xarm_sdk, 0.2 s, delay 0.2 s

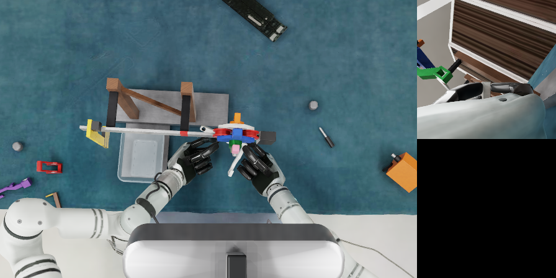R 396 -76 122, 69 59 43, 54 -1 -84, 9, tips 3 107 102, -9 116 134, -14 82 80, -29 82 69, -48 84 66. L 401 -7 122, 52 -78 34, 49 -4 -87, 23, tips -5 98 110, 14 117 136, 14 82 75, 29 81 63, 47 85 58. Camera 218 13 1135, 19 0 -98, 0 -100 0
right.set_servo_cartesian([395.8, -76.0, 121.6, -62.9, -18.8, -58.8])
right.set_gripper_position(80)
right.move_thumb(2.9, 106.8, 102.3)
right.move_index(-9.1, 116.1, 133.9)
right.move_middle(-13.7, 82.2, 80.0)
right.move_ring(-29.1, 81.9, 68.7)
right.move_little(-48.2, 84.3, 66.0)
left.set_servo_cartesian([401.4, -7.3, 121.5, -68.7, 21.3, -138.2])
left.set_gripper_position(207)
left.move_thumb(-4.8, 97.7, 110.0)
left.move_index(13.6, 117.1, 136.3)
left.move_middle(13.8, 82.1, 75.5)
left.move_ring(28.8, 81.3, 63.5)
left.move_little(46.8, 85.2, 58.2)

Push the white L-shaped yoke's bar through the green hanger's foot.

right.set_servo_cartesian([399.5, -80.0, 125.7, -64.0, -21.5, -58.9])
right.set_gripper_position(0)
right.move_thumb(2.8, 106.6, 102.8)
right.move_index(-9.2, 116.5, 134.1)
right.move_middle(-13.6, 82.2, 79.8)
left.set_servo_cartesian([348.9, -5.1, 113.5, -71.3, -10.6, -131.3])
left.set_gripper_position(292)
left.move_thumb(-4.6, 97.1, 111.1)
left.move_index(13.6, 118.4, 136.7)
